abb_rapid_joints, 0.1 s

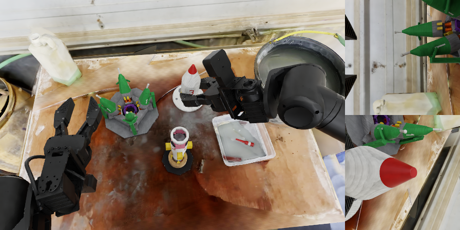R joints -63 -58 64 -117 -91 46 -21, 526 -88 159, 54 48 -70, 66 -75 0, 55. L joints -82 77 -103 -151 -98 4 -77, 452 206 252, 97 0 -25, 1 100 0, 48. Camera 155 -5 761, 44 -3 -90, -7 -100 0
T_ROB_R: MoveAbsJ [-62.9,-57.7,63.7,-116.6,-90.6,46.4,-20.7], vmax, fine, tool0;
T_ROB_R: g_MoveTo 54.7;
T_ROB_L: MoveAbsJ [-82.1,77.1,-103.0,-150.9,-97.8,4.4,-76.6], vmax, fine, tool0;
T_ROB_L: g_MoveTo 47.8;

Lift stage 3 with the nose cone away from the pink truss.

T_ROB_R: MoveAbsJ [-61.3,-55.6,65.0,-113.0,-89.1,44.7,-21.3], vmax, fine, tool0;
T_ROB_R: g_MoveTo 13.2;
T_ROB_L: g_MoveTo 48.1;
